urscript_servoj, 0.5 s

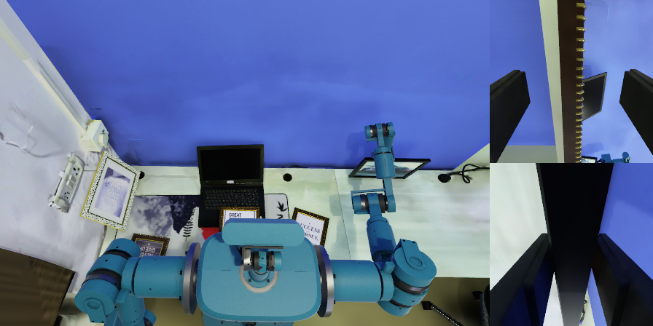R joints 157 -77 72 45 1 -103 89, 613 -653 220, 10 -35 -93, 99 0 10, 23. L joints -58 -87 12 -38 -118 109 48, 15 563 13, 100 -7 -1, 1 0 100, 59. Camera -108 33 1328, 53 1 -85, 2 -100 1
servoj([2.7319, -1.3490, 1.2608, 0.7861, 0.0202, -1.8054, 1.5448]) # right
rq_move(172) # right
servoj([-1.0083, -1.5151, 0.2159, -0.6710, -2.0514, 1.9068, 0.8429]) # left
rq_move(46) # left

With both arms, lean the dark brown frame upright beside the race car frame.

servoj([2.6622, -1.3451, 1.2841, 0.8900, -0.0036, -1.6876, 1.6030]) # right
rq_move(51) # right
servoj([-1.0498, -1.5823, 0.2088, -0.8343, -2.0321, 1.8284, 0.7580]) # left
rq_move(125) # left
